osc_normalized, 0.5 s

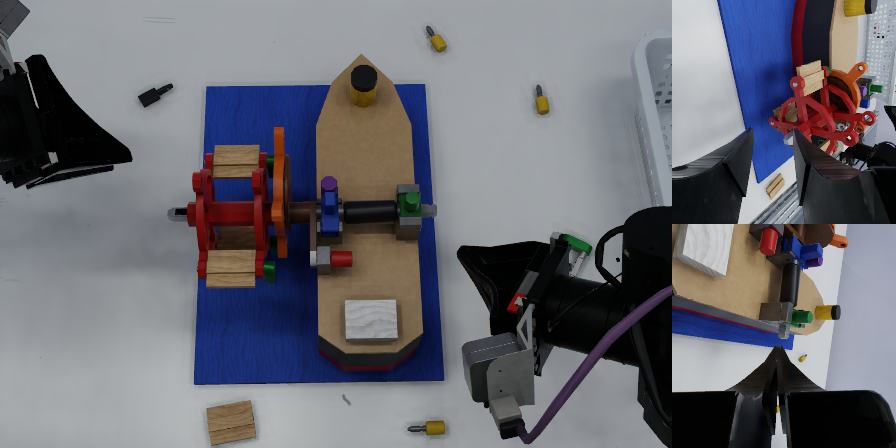R 256 -114 149, 33 85 -40, 54 18 83, 0. L 355 216 146, 47 -67 -58, -8 -68 72, 30. Camera 4 4 860, 37 0 -93, 2 -100 1

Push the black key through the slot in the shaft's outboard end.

[0.000, 0.000, 0.000, 0.000, 0.000, 0.000, 1.00, -0.003, -0.001, -0.002, -0.001, -0.004, -0.001, 0.28]
